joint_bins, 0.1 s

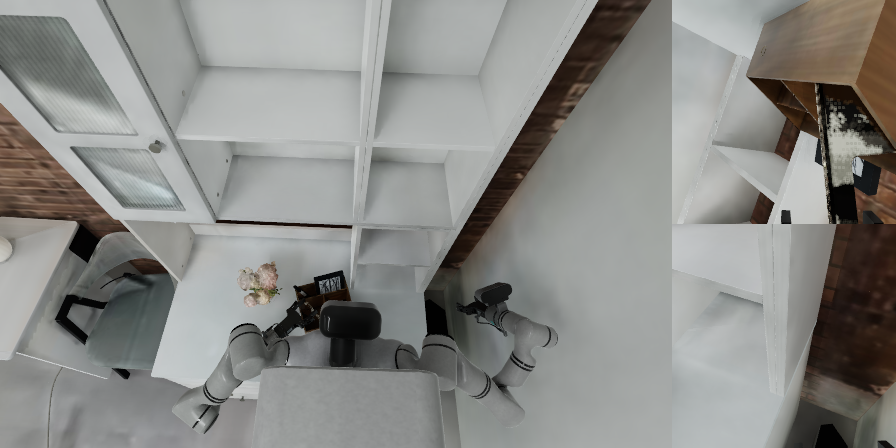R joints -14 84 -36 -111 -97 -108 143, 238 -422 229, 53 20 -82, 39 -92 3, 64. L joints 33 -95 130 79 13 63 -222, 213 123 173, 72 -70 2, 66 68 -32, 63. Camera -188 13 1400, 52 2 -85, 4 -100 1

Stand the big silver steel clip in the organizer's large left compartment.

128 128 128 128 128 128 128 255 131 131 128 131 128 130 128 253
